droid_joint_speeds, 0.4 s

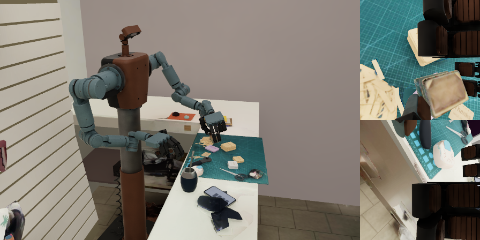R joints 93 -100 28 62 -99 -90 -63, 376 -213 88, 31 19 -93, -66 75 -6, 83, tips -75 -61 116, -96 -156 118, -74 -170 114, -14 -81 61, 6 -92 53. L joints -118 -82 -68 55 -102 -46 -69, 509 109 72, 10 19 -98, 76 -64 -5, 50, tips -67 76 104, -84 143 115, -58 149 113, -12 82 61, 8 92 53. Camera 949 -1674 855, -32 88 -34, 94 35 0

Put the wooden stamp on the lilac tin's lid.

[0.00, 0.00, 0.00, 0.00, 0.00, 0.00, 0.00, 0.41, 0.000, 0.000, 0.000, 0.000, 0.000, 0.000, 0.000, 0.000, 0.000, 0.000, 0.000, 0.000, 0.000, 0.000, 0.000, 0.02, -0.13, -0.09, 0.04, 0.21, 0.04, -0.09, 0.74, 0.000, 0.000, 0.000, 0.000, 0.000, 0.000, 0.000, 0.000, 0.000, 0.000, 0.000, 0.000, 0.000, 0.000, 0.000]
